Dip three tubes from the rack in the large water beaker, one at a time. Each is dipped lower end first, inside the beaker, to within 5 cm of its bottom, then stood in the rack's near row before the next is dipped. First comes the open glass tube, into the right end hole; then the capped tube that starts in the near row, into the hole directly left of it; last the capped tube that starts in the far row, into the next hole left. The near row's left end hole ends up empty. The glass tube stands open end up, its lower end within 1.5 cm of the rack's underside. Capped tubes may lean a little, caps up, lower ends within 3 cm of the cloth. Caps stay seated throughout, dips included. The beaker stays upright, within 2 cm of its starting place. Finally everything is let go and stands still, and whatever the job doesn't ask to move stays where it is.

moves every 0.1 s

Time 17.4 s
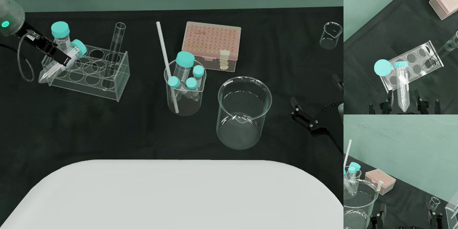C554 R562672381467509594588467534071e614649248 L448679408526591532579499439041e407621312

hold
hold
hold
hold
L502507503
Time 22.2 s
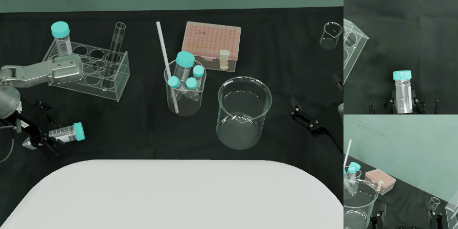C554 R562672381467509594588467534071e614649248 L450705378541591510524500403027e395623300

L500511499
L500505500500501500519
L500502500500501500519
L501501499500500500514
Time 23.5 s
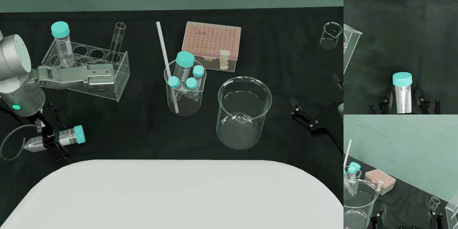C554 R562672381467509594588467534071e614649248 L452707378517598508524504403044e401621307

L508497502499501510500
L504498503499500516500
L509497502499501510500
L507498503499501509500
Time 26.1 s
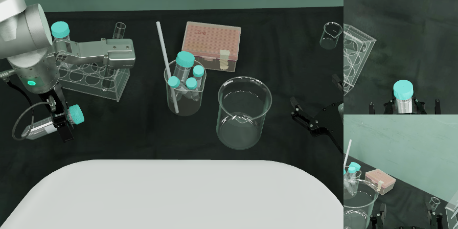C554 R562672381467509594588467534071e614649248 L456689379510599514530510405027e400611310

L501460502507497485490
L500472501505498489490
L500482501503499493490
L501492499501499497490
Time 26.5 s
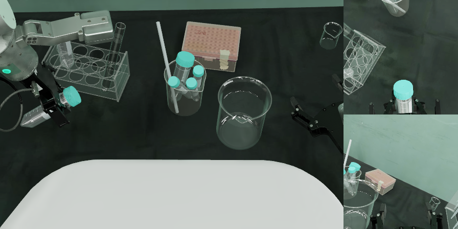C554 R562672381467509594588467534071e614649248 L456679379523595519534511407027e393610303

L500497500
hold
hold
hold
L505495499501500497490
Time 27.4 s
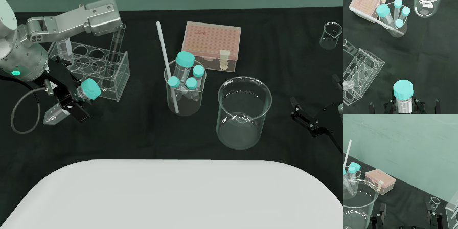C554 R562672381467509594588467534071e614649248 L468672378536589526539511409027e392614301

L548481501505497487490
L555483504505498487490
L554485506504498487490
L554486506505498486490
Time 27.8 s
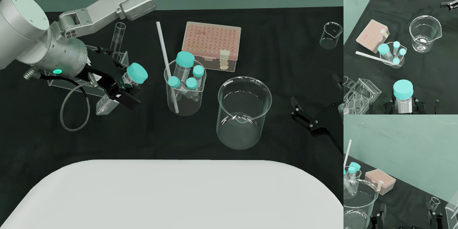C554 R562672381467509594588467534071e614649248 L489664380551579534545509411027e398623303

L553486507505498486490
L553487506505498485490e521521507
L552487507505497485490e522520506
L549489506505497486490
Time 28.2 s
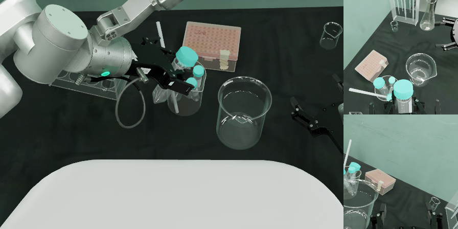C554 R562672381467509594588467534071e614649248 L510658383564564543551506414027e408633305

L552488505505498486490
L550491505505498485490
L550492506505498484490
L540508505504497487490
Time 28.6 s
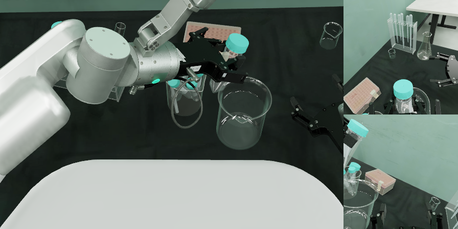C554 R562672381467509594588467534071e614649248 L530654386574545550555501417027e419642305

L534519502503498489490
L522537500501499495490
L514545500
L506543499
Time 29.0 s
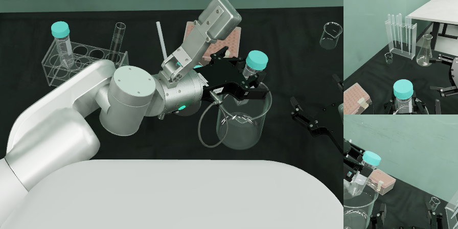C554 R562672381467509594588467534071e614649248 L538668386576538552557499418027e425649302

L503537498
L501527499
L501520499
L501510499
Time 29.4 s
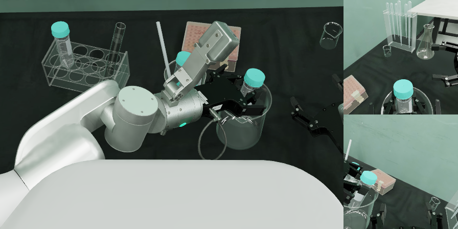C554 R562672381467509594588467534071e614649248 L538678386576539552557499418027e427650300

L501504498
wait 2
L500501499
L499502498
L498503498
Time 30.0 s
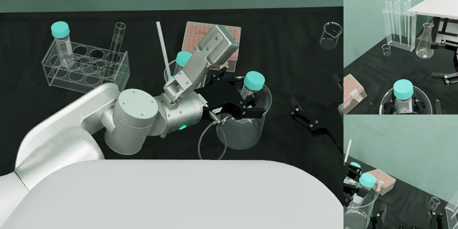C554 R562672381467509594588467534071e614649248 L538678386576538552556499417027e426651300

L496504499
L497502499
hold
hold
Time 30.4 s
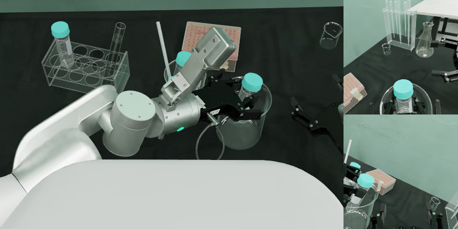C554 R562672381467509594588467534071e614649248 L537679385576538552556499417027e426651299

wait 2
L500494500
L500487500
L499467502
L498452503
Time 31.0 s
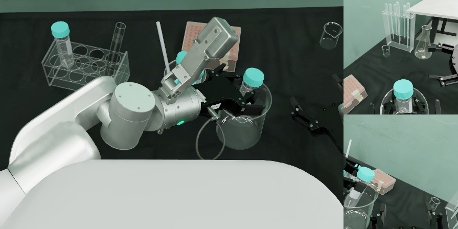C554 R562672381467509594588467534071e614649248 L537672385576540551556498417027e424649300

L489443506
L478445508
L459457512504498497490
L447469513505498496490
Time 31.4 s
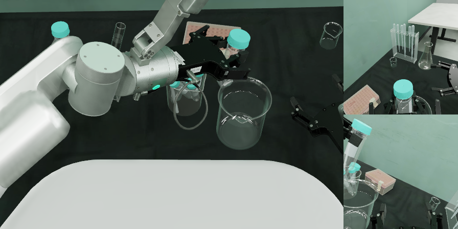C554 R562672381467509594588467534071e614649248 L529654387577536552556499417027e418645302

L438486515504497497490
L436491517504497497490
L436499519503497497490
L435501523504496497490
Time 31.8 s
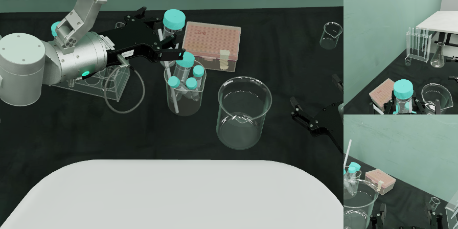C554 R562672381467509594588467534071e614649248 L504649394578529556558500419027e404641295

L437505525504496498490
L438507527503497498490
L441508528503497497490
L442508529503496497490
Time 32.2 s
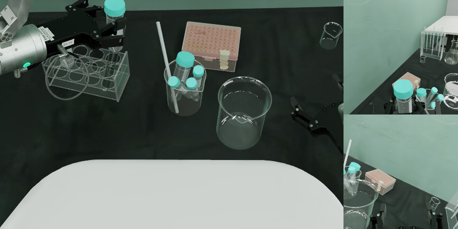C554 R562672381467509594588467534071e614649248 L478653406577522560561502421027e398638292

L455513523502497498490
L467517518502498499490
L484517509
L495516504e508508501
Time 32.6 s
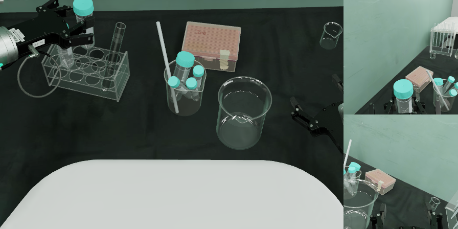C554 R562672381467509594588467534071e614649248 L467659412576520562563503422027e399638293

L501509501e506507500
L500502501
L499498501
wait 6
L500504500
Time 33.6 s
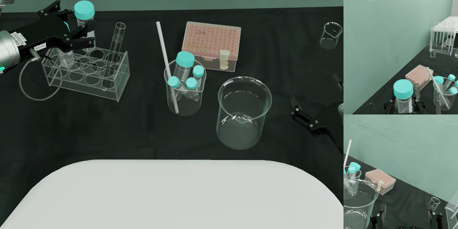C554 R562672381467509594588467534071e614649248 L467661412576519562563503422027e401640293

L500509500
L499521499
L499529499
L499535499
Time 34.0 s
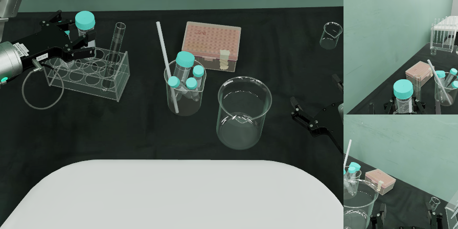C554 R562672381467509594588467534071e614649248 L466668412576519562563503422027e403641294

L499535499
L499535499
L499534499
L499527499
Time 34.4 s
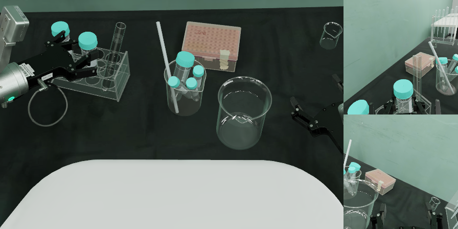C554 R562672381467509594588467534071e614649248 L465681412576519562563503422027e408644295

L499521499
L500514500
L500511500
L500505501
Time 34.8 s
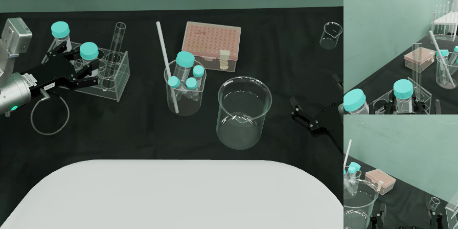C554 R562672381467509594588467534071e614649248 L465687412576519562563502422027e411645297

L500502500
L501500500
hold
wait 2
L500500500500500500514
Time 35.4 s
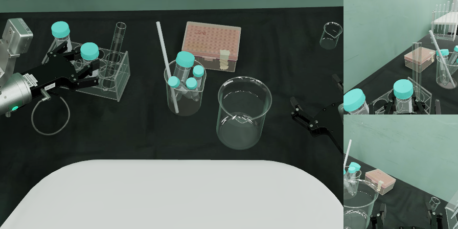C554 R562672381467509594588467534071e614649248 L465687412576519562563502422028e411645297

L500500500500500500512
L500500500500500500508
hold
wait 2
L495499496
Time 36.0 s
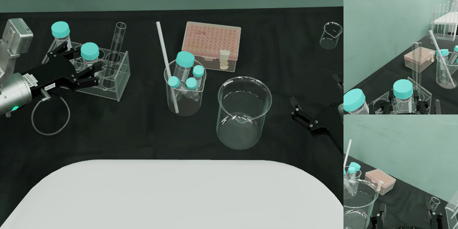C554 R562672381467509594588467534071e614649248 L465687412576519562563502422037e411645297

L491498492
L477496485
L467494481
L459494491495495504500
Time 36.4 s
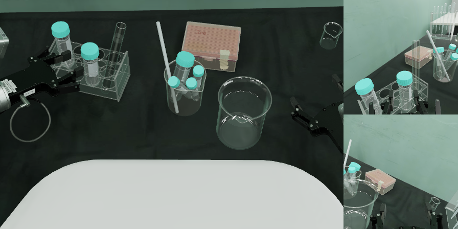C554 R562672381467509594588467534071e614649248 L455685407575521563564502423037e404644291

L458495503490492507500
L466490516489491507500
L472489526488490508500
L488490524492493506500
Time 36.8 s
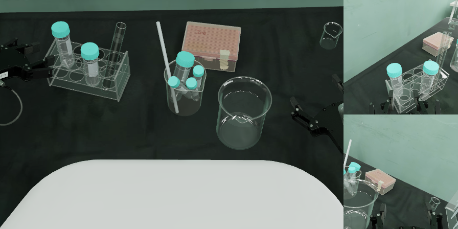C554 R562672381467509594588467534071e614649248 L442683413563540567573497432037e398638292

L497492519495495504500
L502498509497498502500
L502497504
hold
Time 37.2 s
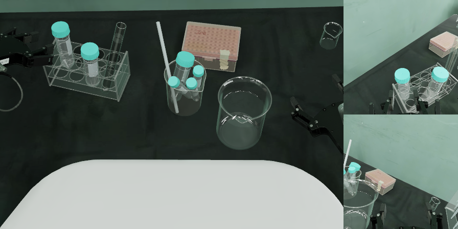C554 R562672381467509594588467534071e614649248 L442682417560544567576497435037e400637295

hold
hold
L505504505
L509507510
L515509516499500499500
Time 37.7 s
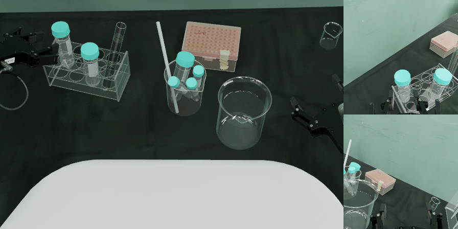C554 R562672381467509594588467534071e614649248 L445684420560545567576497435037e403637297

L517511520
L515508517
L511506512
L504502506500500500479
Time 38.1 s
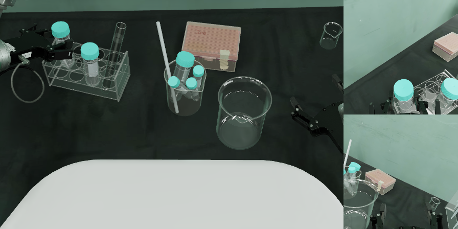C554 R562672381467509594588467534071e614649248 L450687425560545567576496435034e410637304

L502500502500500500479
L500500500500500500486
L499500500500500500490
L499500500500500500490
L500500500500500500490
L500494499502500500490
